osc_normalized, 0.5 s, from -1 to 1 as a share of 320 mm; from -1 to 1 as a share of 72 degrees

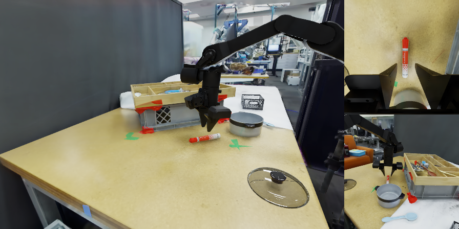R 491 84 53, 3 8 -100, 82 -57 -2, 40. Camera 234 578 298, 61 -72 -34, -77 -63 -3

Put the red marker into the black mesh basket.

[0.000, -0.002, -0.004, 0.000, 0.001, 0.000, 0.06]
